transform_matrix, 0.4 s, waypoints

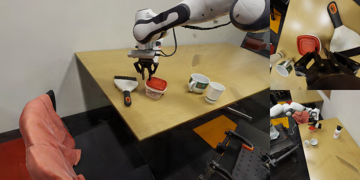R 682 -170 90, -26 -8 -96, 91 30 -27, 34. Camera 257 552 544, 47 -69 -55, -75 -64 16
matrix: -0.315 0.914 -0.255 0.682 0.949 0.305 -0.080 -0.170 0.004 -0.267 -0.964 0.090; gripper: 0.034

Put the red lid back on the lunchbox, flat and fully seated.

matrix: -0.315 0.912 -0.263 0.679 0.949 0.305 -0.082 -0.169 0.006 -0.276 -0.961 0.158; gripper: 0.087
